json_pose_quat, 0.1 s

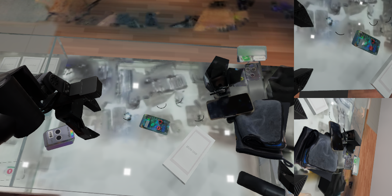R 372 -344 177, 79 18 -58, 25 -97 3, 103. L 471 207 81, 4 -39 -92, -99 -11 0, 83. Camera 164 27 804, 49 3 -87, 7 -100 0
{"right": {"position": [0.372, -0.344, 0.177], "rotation": [0.043, -0.880, -0.119, -0.457], "gripper": 0.103}, "left": {"position": [0.471, 0.207, 0.081], "rotation": [0.135, 0.730, -0.652, 0.151], "gripper": 0.083}}

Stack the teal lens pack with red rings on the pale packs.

{"left": {"position": [0.485, 0.137, 0.075], "rotation": [0.148, 0.683, -0.701, 0.145], "gripper": 0.088}}
